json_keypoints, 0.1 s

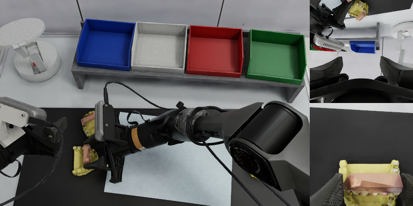R 260 157 53, -8 87 -48, 100 8 -2, 51. L 279 215 213, 76 -37 -53, 38 92 -9, 76. Camera 1 -1 770, 48 0 -88, -2 -100 -1
{"right": {"points": [269.1, 52.3, 111.4, 224.4, 154.1, 54.0, 295.0, 159.9, 52.9]}, "left": {"points": [188.1, 259.3, 276.7, 297.6, 259.3, 208.2, 261.2, 171.1, 216.9]}}

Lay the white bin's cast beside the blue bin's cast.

{"right": {"points": [267.5, 53.6, 112.0, 228.1, 155.7, 54.5, 287.6, 160.8, 53.8]}}
